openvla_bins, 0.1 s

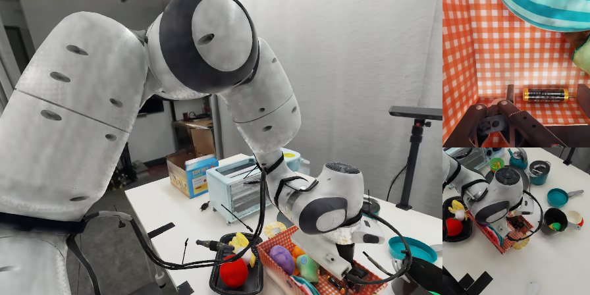R 307 366 587, 12 94 32, -46 -23 85, 70. Camera 570, -10 -95 -28

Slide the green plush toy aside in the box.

128 128 128 128 128 128 87
